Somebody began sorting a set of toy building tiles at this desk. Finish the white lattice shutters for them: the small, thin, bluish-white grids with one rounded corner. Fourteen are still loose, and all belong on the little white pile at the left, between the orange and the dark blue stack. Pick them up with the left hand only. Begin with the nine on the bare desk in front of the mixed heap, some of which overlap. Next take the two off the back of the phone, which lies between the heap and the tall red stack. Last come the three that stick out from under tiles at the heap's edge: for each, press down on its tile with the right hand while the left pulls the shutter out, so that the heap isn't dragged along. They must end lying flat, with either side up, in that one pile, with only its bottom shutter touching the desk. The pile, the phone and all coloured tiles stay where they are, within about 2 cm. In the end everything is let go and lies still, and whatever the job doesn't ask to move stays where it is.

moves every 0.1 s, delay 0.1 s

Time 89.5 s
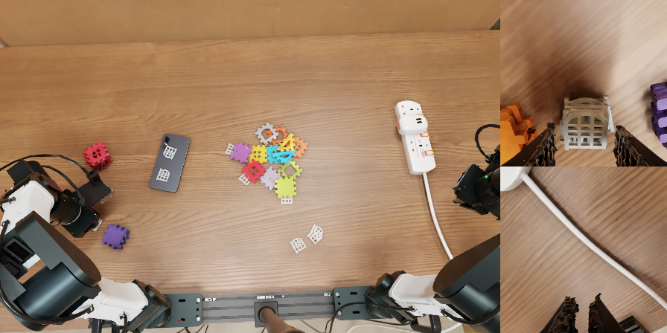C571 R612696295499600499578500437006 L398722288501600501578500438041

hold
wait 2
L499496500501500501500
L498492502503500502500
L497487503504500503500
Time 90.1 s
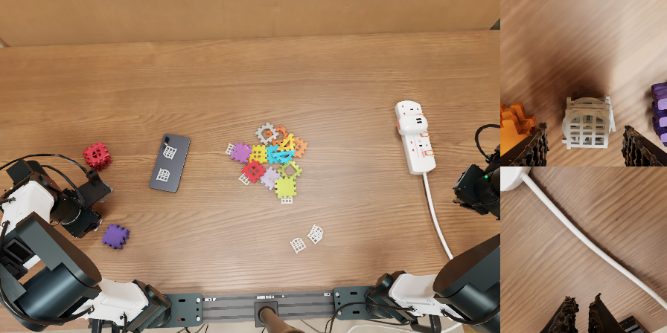C571 R612696295499600499578500437006 L398721289500600502578501438046

L497486504504500504500
L508488501503503502500
L520491498501505501500
L533496494500509500494
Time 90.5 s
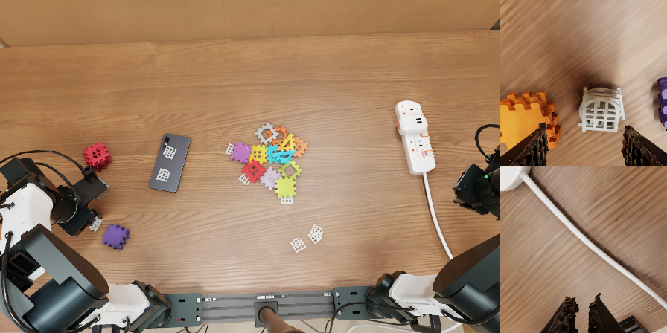C571 R612696295499600499578500437006 L397715291495600507577509437046

L544504490498512498494
L548508487496513497500
L548509487496514497500
L547509487496515498500
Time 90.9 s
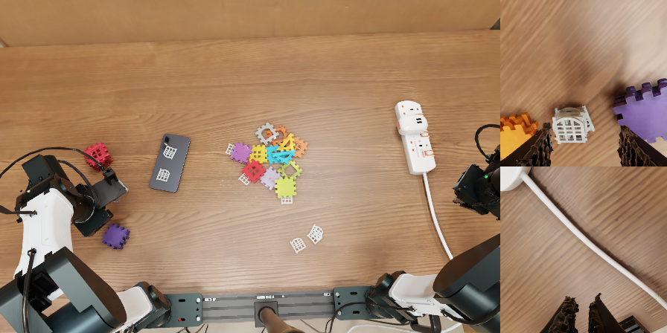C571 R612696295499600499578500437006 L409713290495599509568510428041

L546509486496515498500
L545510485496516498500
L544510484496516498500
L544510484495516499500
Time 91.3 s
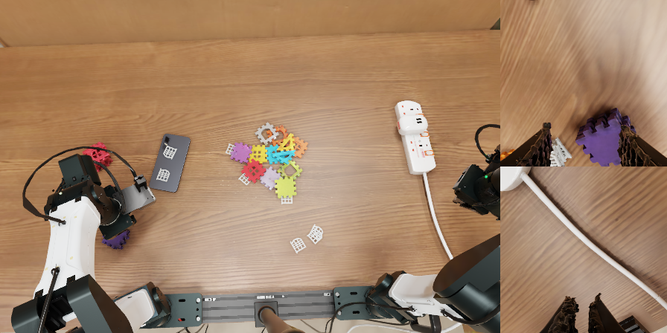C571 R612696295499600499578500437006 L423713289497599510553510416041

L544510484495516499500
L542510484495516499500
L540510483495516500500
L540510483495516500500
